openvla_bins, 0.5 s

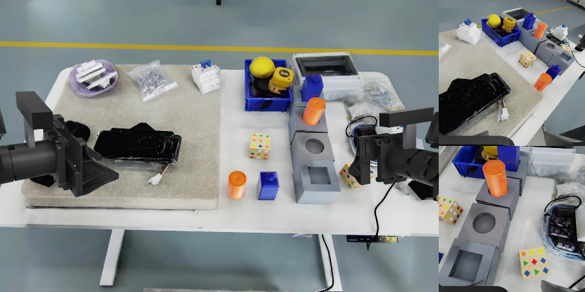R 341 54 639, -17 -17 97, 98 -15 14, 74. L -225 42 540, 71 -16 69, 68 43 -59, 74. Camera 687, 0 -57 -82

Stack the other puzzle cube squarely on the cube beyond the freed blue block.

167 150 149 135 119 115 254 128 128 128 128 128 128 255
